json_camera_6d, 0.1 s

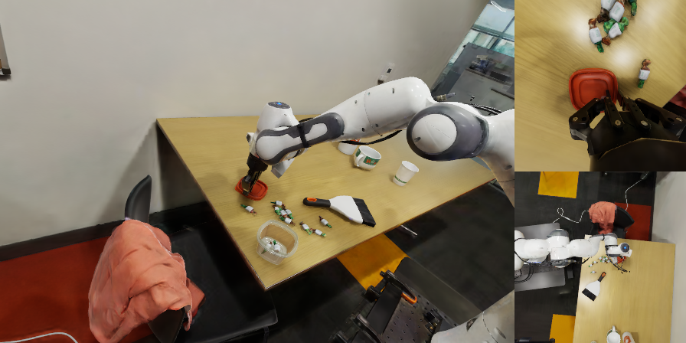R -35 69 1030, -29 78 55, -42 42 -81, 22. Camera 662, 29 -78 -56
{"arm": {"position": [-0.035, 0.069, 1.030], "rotation": [0.863, 0.462, -0.205, -0.416, 0.420, -0.807], "gripper": 0.022}}

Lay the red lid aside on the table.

{"arm": {"position": [-0.035, 0.067, 1.030], "rotation": [0.862, 0.466, -0.199, -0.415, 0.425, -0.804], "gripper": 0.001}}
